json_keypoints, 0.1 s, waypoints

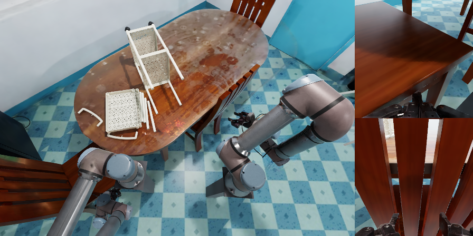R 455 -326 -40, 59 63 -50, 73 -68 -1, 64. L -53 507 -388, 69 7 -72, 11 -99 1, 0. Camera -146 44 1021, 46 2 -89, 7 -100 2
{"right": {"points": [384.7, -401.7, 20.1, 424.2, -296.9, -40.0, 485.7, -354.2, -40.7]}, "left": {"points": [-136.4, 498.2, -301.6, -52.1, 496.7, -387.5, -54.3, 516.7, -387.6]}}

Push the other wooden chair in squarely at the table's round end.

{"right": {"points": [384.3, -401.0, 20.5, 424.2, -296.6, -39.7, 485.1, -353.3, -40.3]}, "left": {"points": [-114.1, 497.2, -299.3, -27.1, 493.4, -382.6, -28.7, 513.6, -382.6]}}
